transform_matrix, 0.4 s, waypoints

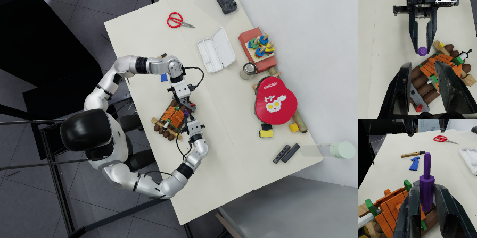R 341 -6 177, 3 97 -26, 100 -3 0, 15. L 342 39 232, -2 -71 -71, -100 3 0, 28. Camera 240 -160 1040, 7 17 -98, 93 -37 0
right matrix: 0.011 1.000 0.026 0.341 0.259 -0.028 0.965 -0.006 0.966 -0.004 -0.260 0.177; gripper: 0.015
left matrix: -0.026 -0.999 -0.019 0.342 -0.708 0.032 -0.706 0.039 0.706 -0.005 -0.708 0.232; gripper: 0.028

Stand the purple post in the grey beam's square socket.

right matrix: 0.006 1.000 0.023 0.341 0.257 -0.024 0.966 -0.006 0.966 0.000 -0.257 0.178; gripper: 0.000
left matrix: -0.025 -1.000 -0.015 0.342 -0.707 0.028 -0.706 0.034 0.707 -0.007 -0.708 0.228; gripper: 0.021
